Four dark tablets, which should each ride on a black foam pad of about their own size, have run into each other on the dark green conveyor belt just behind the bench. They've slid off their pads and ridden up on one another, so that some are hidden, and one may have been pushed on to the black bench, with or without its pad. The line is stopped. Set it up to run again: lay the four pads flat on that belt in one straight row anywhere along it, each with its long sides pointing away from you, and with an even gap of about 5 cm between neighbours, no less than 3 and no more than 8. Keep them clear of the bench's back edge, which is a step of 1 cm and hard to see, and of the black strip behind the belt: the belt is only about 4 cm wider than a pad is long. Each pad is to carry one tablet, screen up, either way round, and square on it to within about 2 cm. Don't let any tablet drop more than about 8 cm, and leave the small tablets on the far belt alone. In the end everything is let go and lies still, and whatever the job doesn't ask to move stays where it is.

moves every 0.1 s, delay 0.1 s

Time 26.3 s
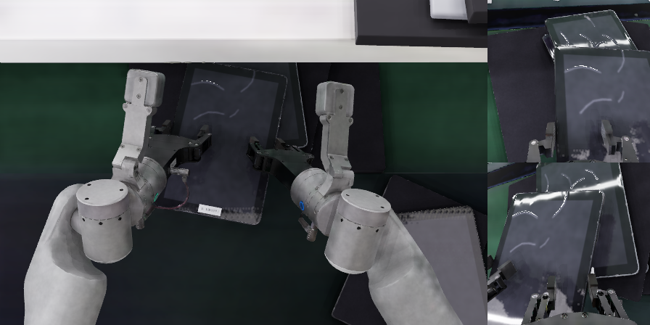C572 R508746335463567565590542509036e577730232 L479747342528567569596480480052e432726227

R476495474500497502500 L490497473500500498500e477491475
R475496474500497502500 L489498473500499499500e474488474
R473497471500496502500 L487499470
R475498473500497502500e500501493 L489500472500500499500
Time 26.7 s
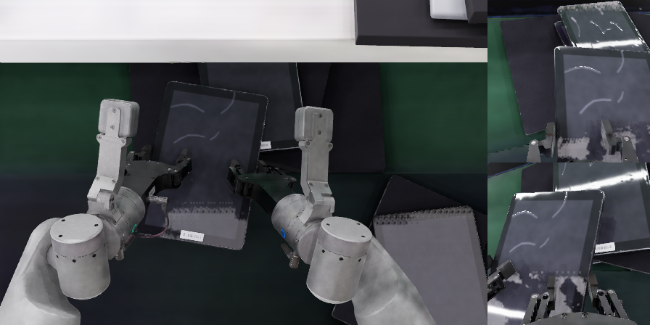C572 R500746324461566564590541512036e576731228 L471746331527566570596480482052e422723215

R475499473500497502500e501501494 L489501472
R474501470500496501500 L488502469499500498500e477479466
R476501473500497502500 L490503472e480479471
R476503473500497502500 L489506473500500499500
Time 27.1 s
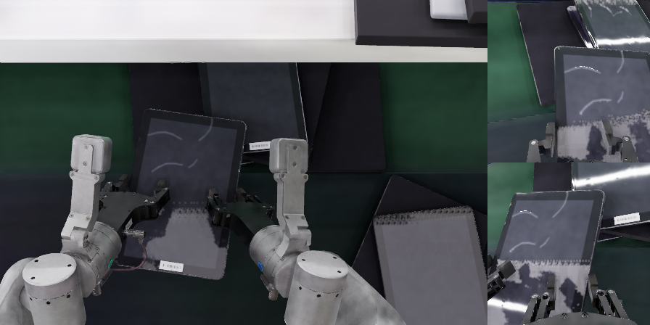C572 R492747314460566563590541514036e576731225 L463747320525566570597480485052e415716202

R474506471500497502500 L488508470
R477505475499497502500 L491508474499500499500
R479510477499497502500 L492512476
R478514476500497502500e502500494 L492515475500500498500
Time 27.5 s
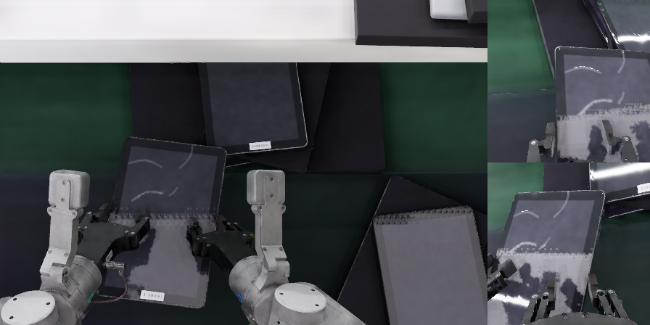C572 R485750305458566562590541516036e575732221 L456750311523566571597480487052e411708191

R482512480499497502500 L495514480
R485515484499497501500 L498517483
R484521484 L498521484
R486526484500497502500 L500527485
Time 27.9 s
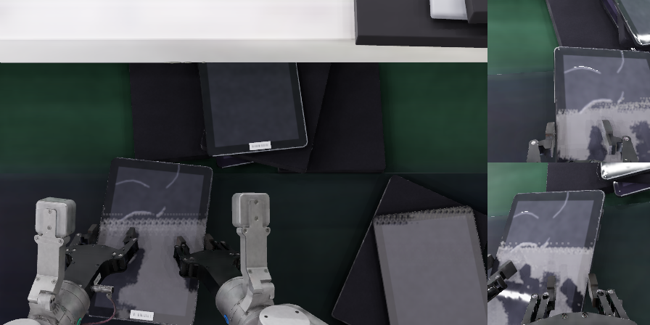C572 R481755300457566562589542517036e576732219 L452756305522566572597480488052e410703184

R489524488500497502500 L503526489499501498500
R493520493 L506520493
R494516495 L507516496
R495509497 L508510498
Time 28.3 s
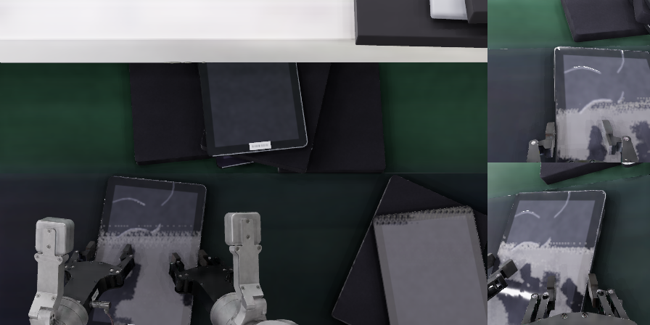C572 R478767296456566561589542519036e578732217 L449767301522567571597480489052e410702181

R495505497 L509506498
R495502497e502500506 L507503499
R496501497e503499506 L506502499
R502499496 L500500500
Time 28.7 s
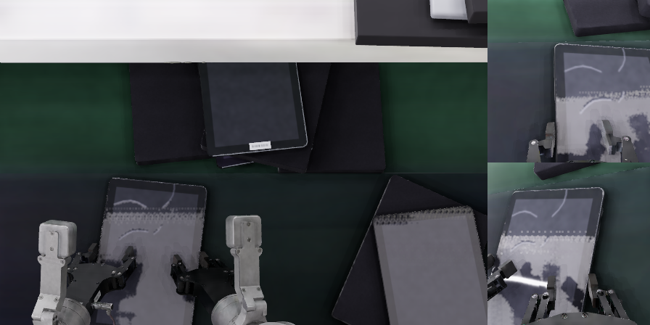C572 R479770296456566561589542519036e579731218 L450770301522566571597480489052e410702182

R509498495 L493499500
R514482509 L500485511500500500500
R519469524500500498500 L507472523
R520471535502501498500 L514473531502499501500
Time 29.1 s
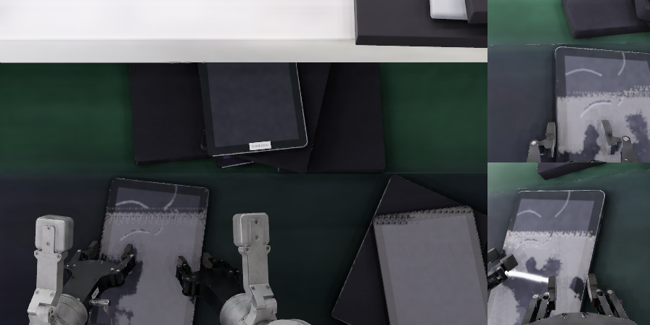C572 R481765297453566559588544520035e582731219 L450767303524567570597477488051e410703184

R519481535 L514484531
R520487534 L515489529501498500500
R514492522 L507493519e510516514
R514493522502501498500 L508494519
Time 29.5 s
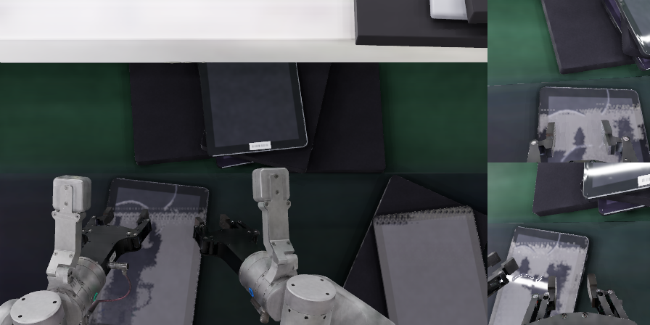C572 R487758308454566559588543521035e583730225 L456761313523567571597478489051e413711192

R517494527 L511495524
R521492535 L514491530
R515495523 L508494519
R515496523 L507494519501498500500
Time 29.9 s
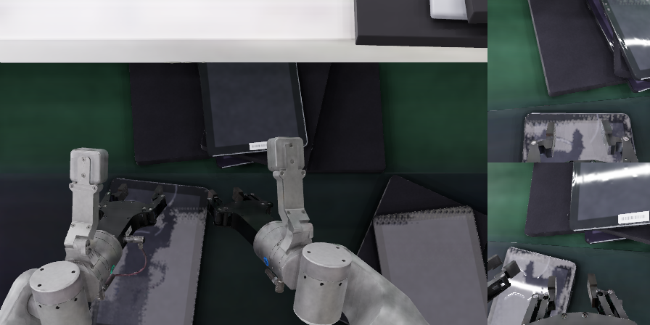C572 R493754319454565560588542521035e585729231 L462758322523566571597477489051e418719202

R517496528501500498500 L510496524
R522493536502501498500e500496514 L515492529
R515496522e498498507 L507495519
R514497522 L507495519501498501500
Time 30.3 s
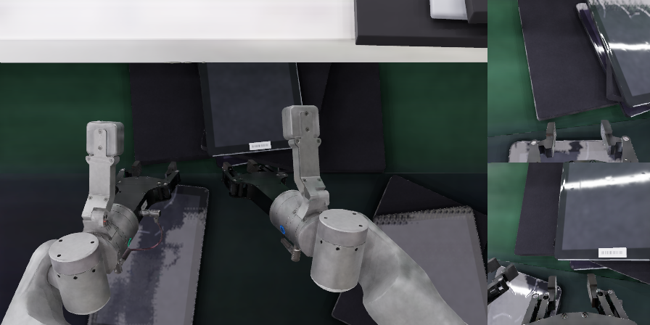C572 R498752329455565561589541522035e585727236 L467756331523566572597477491051e423723211

R517497528500500498500 L510496524
R522494535 L515492529
R515496523 L507495518
R515497523 L507496518
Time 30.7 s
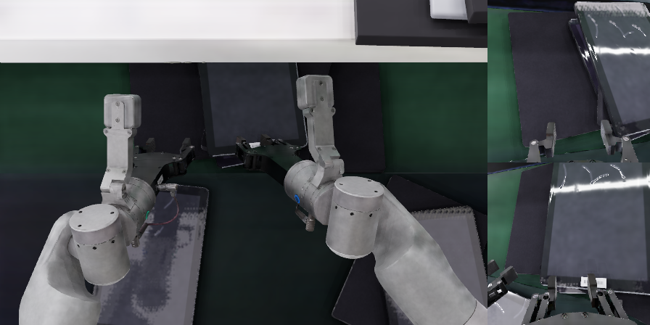C572 R503750338455565561589540522035e586725241 L472754340522566572597477492051e429726221

R518498528501501499500 L509497524500498501500
R523496535 L513493530
R516498522 L507496518
R516498523501501498500 L507496518500498501500
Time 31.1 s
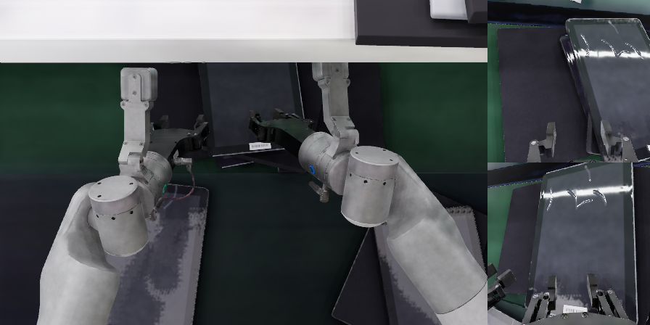C572 R508749348456565562589540522035e587723247 L478753348521566572597477493051e435727230

R518500528 L509498524
R521499532 L513494526e509495528
R517498523 L506497518e503495519
R514501518501501498500 L504500515
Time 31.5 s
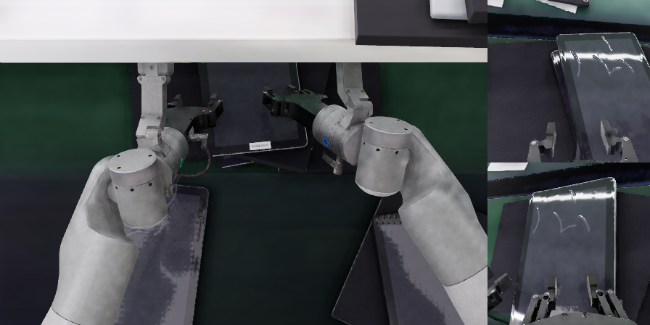C572 R513749358456565562589539523035e588719253 L482751356520566572597477494051e439726238

R513505517 L504503514500498501500
R512507515 L504502513
R510505513 L502502511
R509504510 L500501509
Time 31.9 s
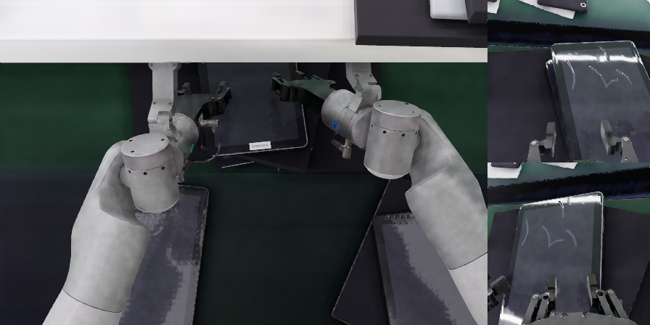C572 R516750364456565562589538523035e589717256 L485752361519566572597477495051e441725243

R508503509 L500501508
R508504508 L500501507
R507504508 L500502507
R507504507500500498500 L500502507
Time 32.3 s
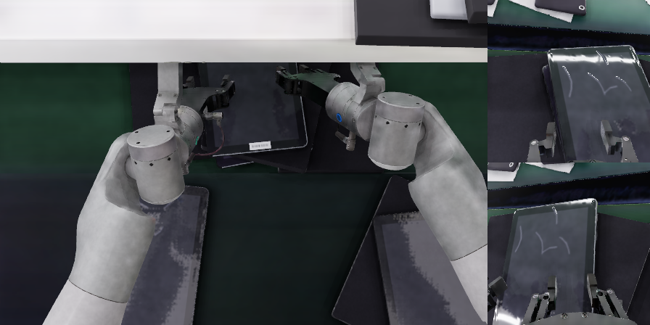C572 R518751367456565562589538523035e589716258 L487753364519566572597477495051e443724245

R507503506 L499501506
R506502504e497501500 L497500503
R505502502e496502499 L496500502
R502502500 L496501501
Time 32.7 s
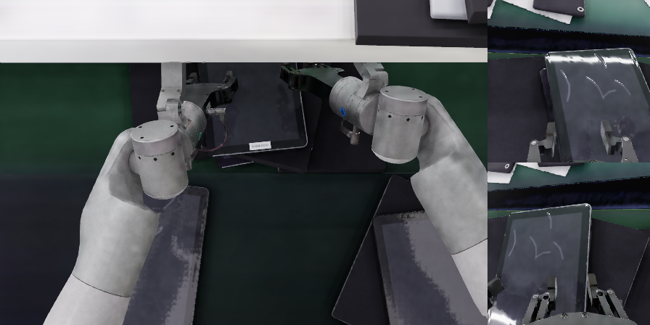C572 R519751369457565562590537524035e589715259 L488753366519566572597477495051e443724247

R502503500 L496501501
R503502500 L496501501
R503502500 L497501501
R502502500 L498500501
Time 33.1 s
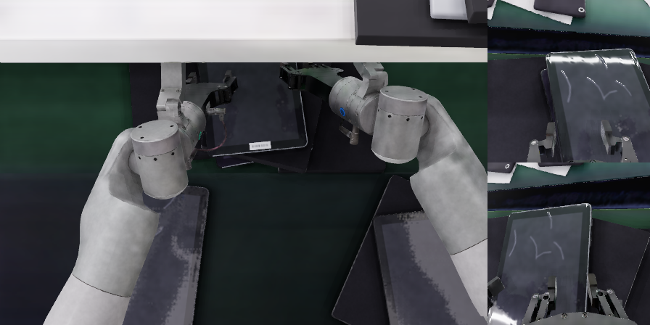C572 R519752369457565562590537523035e588715258 L487753366519566573597478495051e443724247

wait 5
R499509500 L500508500
R498517500 L500516500
R496517498 L501516498
R496511498 L502512498
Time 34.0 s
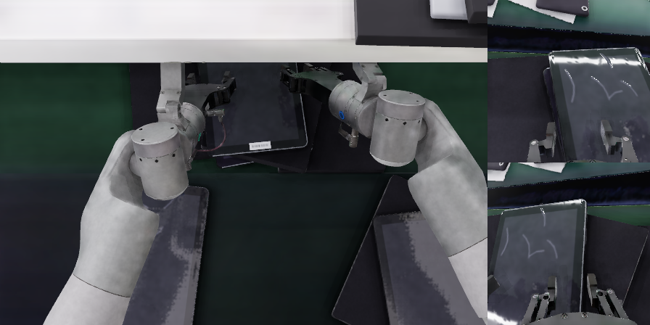C572 R520756369458566562590537523035e588716258 L487756366518566573597478496051e443724247

R492505499 L508506499
R488502498 L512503500
R489499498 L511501500
R491499499 L507500500
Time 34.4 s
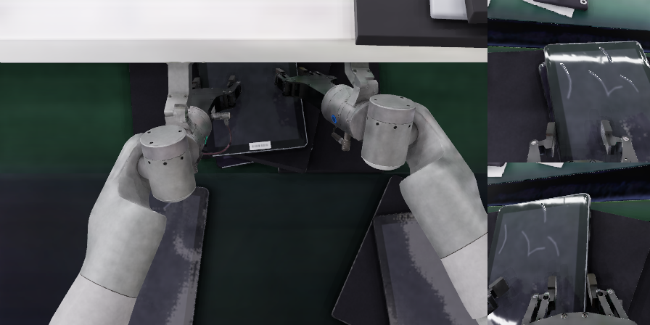C572 R518758369458566563591536522035e586716258 L489759366518566573598478496051e445724247

R492495498 L507495500
R492490498 L507490499
R496489495500504501500 L510489500501505499500
R500489493501508502500 L514490501501509498500
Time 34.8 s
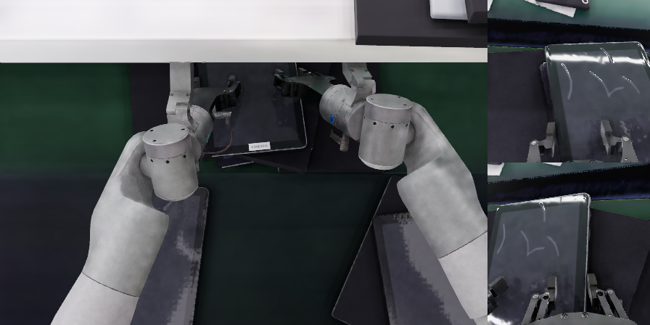C572 R518757368461567563592535520035e585717257 L489758366517567572598479495051e445724247

R500494488501510503500 L514494501500513499500
R502497486500512502500 L516497501500515499500
R500497485500513503500 L516497502501515499500
R500496486501513503500 L516497501501515500500
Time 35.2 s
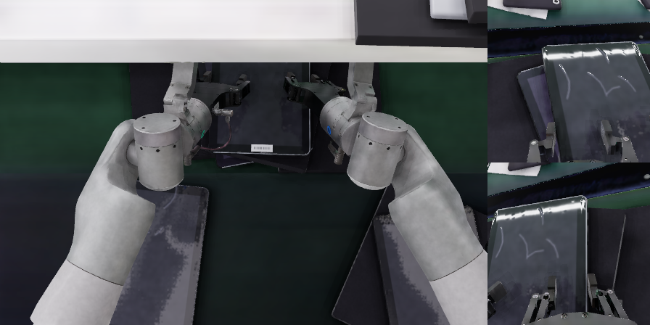C572 R523756365473567570594534503035e583721251 L494756367531566568595478478051e439720251

R499498488501511502500 L515499501500514500500
R498500489500509502500 L514501500500512499500
R494503494500504502500 L510504500500507499500
R492505498 L507506499
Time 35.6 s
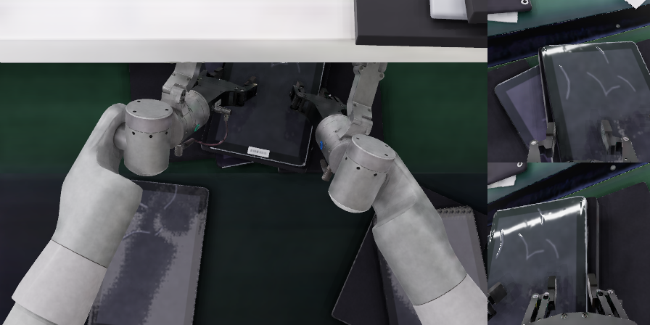C572 R526757361485566573593535488035e579725246 L497758368541567562590479463051e435716256

R495503498 L504503499
R497502496 L502501498
R502501495 L498500499
R507499495 L493499501
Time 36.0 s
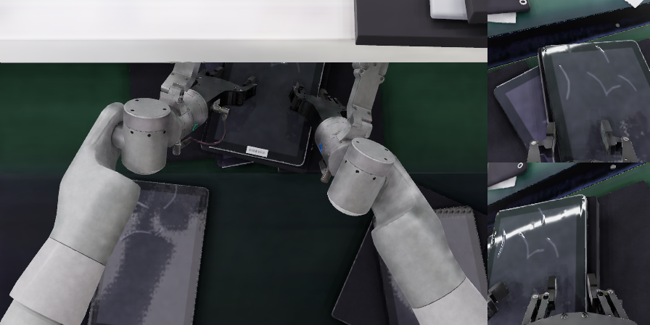C572 R526758361484566574593536488035e579726245 L497758368543566562590478461051e434715256

R506498497 L493494503496498495509
R502499499 L495490503492495490509
Re506498502 L498492503495497493506
R499490501499495505525e513496504 L498492503494497492500
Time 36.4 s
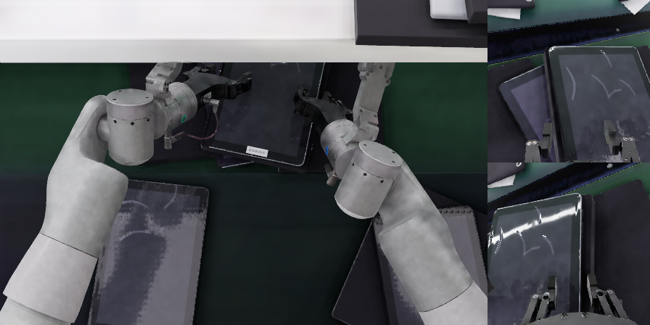C572 R527758359483566573592536488035e581726244 L495756369546566559589469466058e434715257

R499478503498490509525 L498489502491495489500
R504481505500494505516 L497491504495496493500
R504492504 L500497502
R499498501
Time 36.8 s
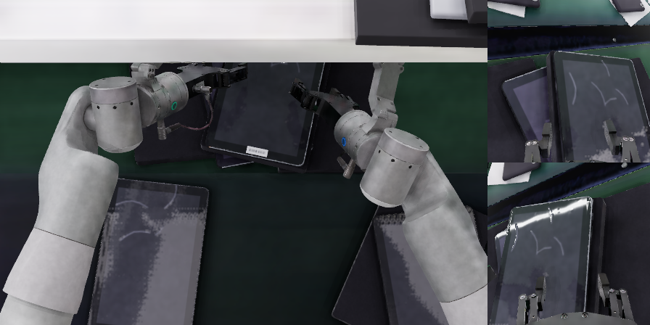C572 R527753360472566570590543495059e585724245 L493753370550566556586457473059e436714258

L502500499
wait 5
R500511500 L503512499
R499522500 L505524499
R500523499 L504523497
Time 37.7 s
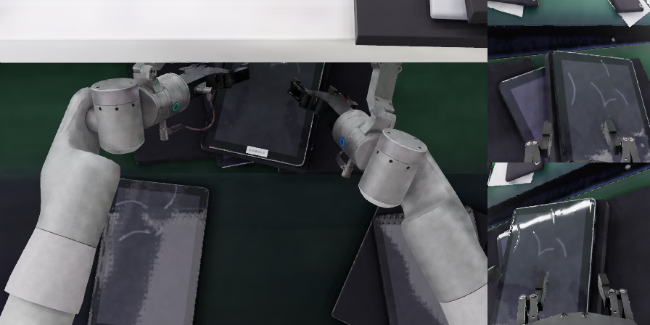C572 R526753360472565571590543496059e586724246 L494754370551565557586457473059e436714258

R499515498 L503514498
R494506501 L507505499
R489503502 L510502497
R490500502 L509501497
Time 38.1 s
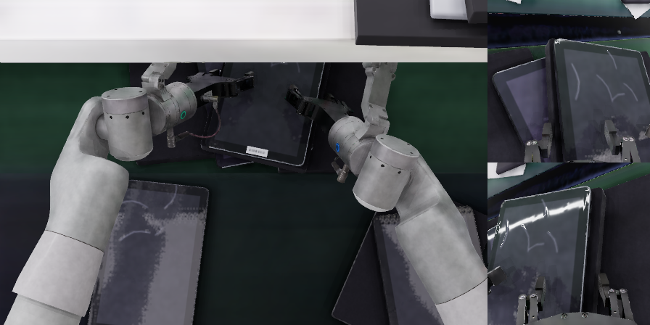C572 R526760361473566570590542496060e585724245 L496760370550566556587457474059e438715258

R492499501 L509500497
R492495500 L509496497
R493491500 L508492497
R488491491500495502500 L502492485500497498500
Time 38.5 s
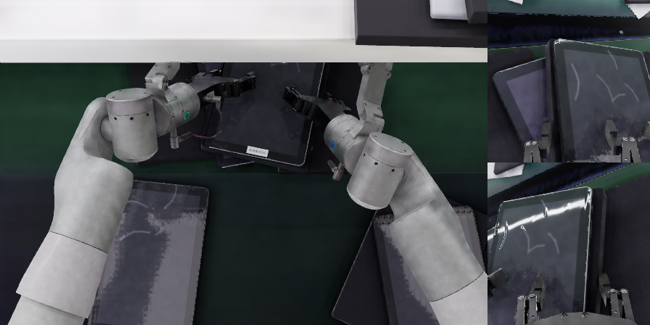C572 R525760361474566570591541495061e584724246 L496760370548567557587458475060e438717256

R482490483500491503500 L496492475500493498500
R480496478500489502500 L494498468500493498500
R480500477500489502500 L494500468500493498500
R486503485500493502500 L500503480500496498500
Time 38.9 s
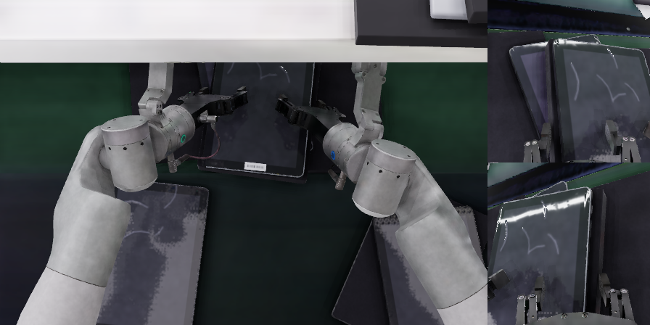C572 R522758356468566567591542503061e586724244 L493759362542567561590459483061e437722248

R491505493500497502500 L506505493e495501494
R500501496 L500500499e490497501
R508498495 L492499499
R507486497 L493487500
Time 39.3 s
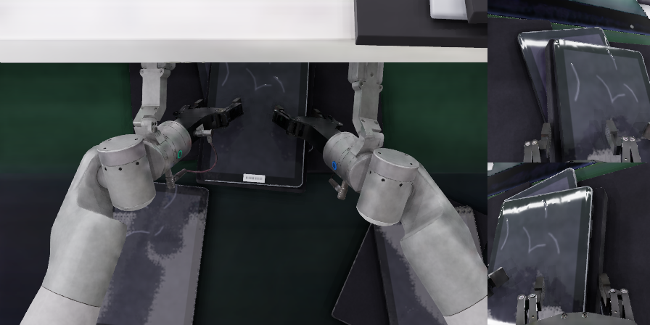C572 R520759352462566565590543508061e589724243 L490760357542566563589457486061e435723242

R505478499e496502499 L495476501
R502469497e494503498 L500478496505503506493
R502465493 L502487490508507512493
R502478494 L501497490505505509500
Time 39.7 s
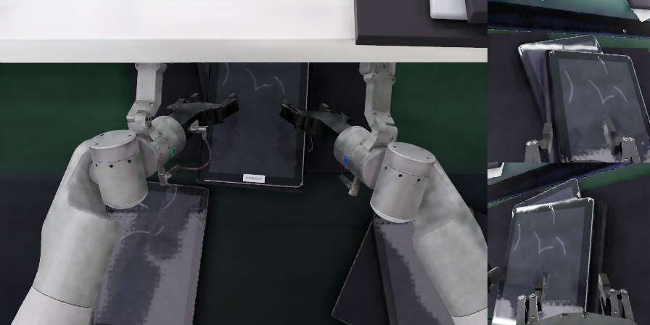C572 R523750351462566565590543509060e589724242 L489753356540566564591463482056e433723242

R502479492501500501510 L501497491504504508500
R504474486500500500510 L501497490506506510500e484493498
R505471487500500500507 L503497490506506510500e482492499
R509475483 L501497490506505511500
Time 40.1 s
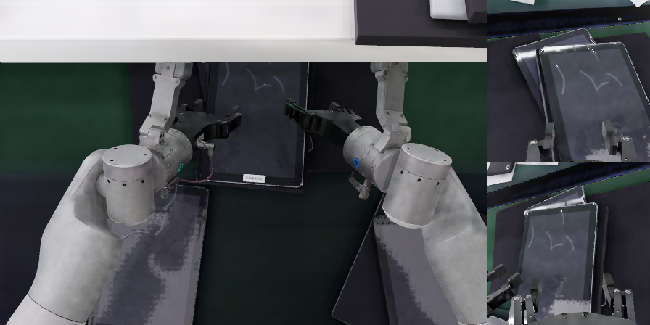C572 R524739347462566565590543509069e589725240 L490752352536566566593477472054e428721241

R513479477 L503495489507506511500
R515483476 L502496489506506510500
R516494483505496497500 L503497487507507512500
R518503489510492493500e544487480 L504497485508508515500
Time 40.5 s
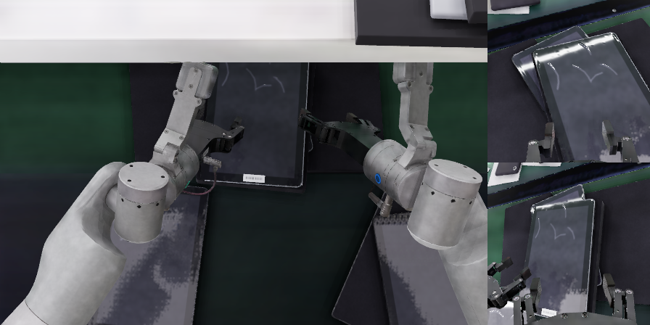C572 R529730339461564566590543511070e593725236 L491750348531565569593495463054e423719240

R522511489510491491500e552480478 L505498483508508515500
R523511488511491490500 L505497483509508515500
R523510488511491490500 L505498483509509516500
R521511487510490491500 L506498483509509516500e487489504
